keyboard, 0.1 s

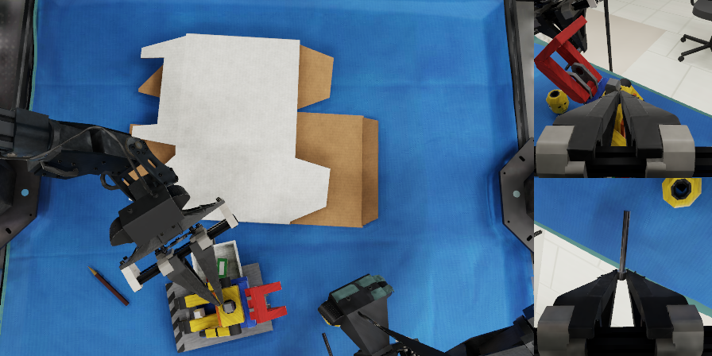R 116 674 -134, -28 95 -13, 88 30 37, 6. L -51 617 -23, 53 22 -82, -84 1 -54, 0. Camera 789, 2 98 20, 100 -2 0

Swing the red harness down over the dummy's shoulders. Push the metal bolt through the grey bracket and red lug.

R> a12 r8 w2 k1 e1 j2 x6
